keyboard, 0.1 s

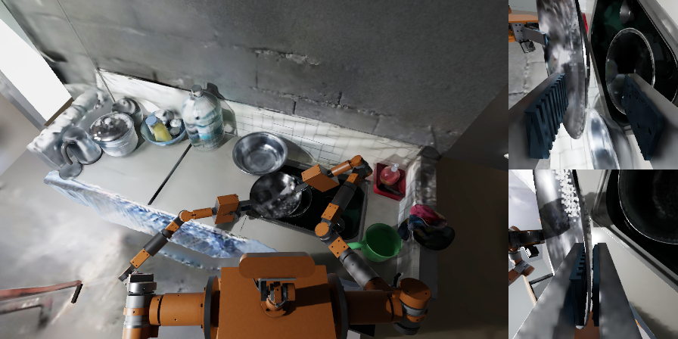R 181 1131 644, -74 67 -7, 67 74 8, 3. L -50 1179 590, 90 29 31, -26 95 -14, 38. Camera 1493, -2 83 56, 100 2 0

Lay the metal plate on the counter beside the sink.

R> x3 L> d7 f3 w3 x9
